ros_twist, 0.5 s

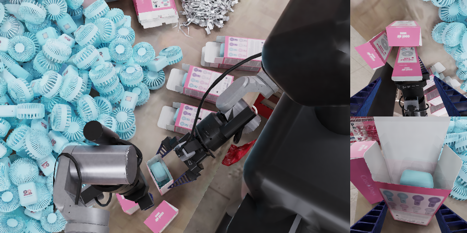R 249 141 75, 34 87 -35, 93 -36 0, 78. L 277 190 225, -7 -11 -99, 86 -51 0, 103. Camera 129 268 1113, 16 -27 -95, -86 -51 0

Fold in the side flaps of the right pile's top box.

right_twist: {linear: {x: -0.002, y: 0.002, z: 0.001}, angular: {x: 0.01, y: 0.00, z: 0.00}}
right_gripper: {position: 0.037}
left_twist: {linear: {x: -0.027, y: -0.048, z: -0.033}, angular: {x: 0.00, y: 0.00, z: 0.00}}
left_gripper: {position: 0.103}
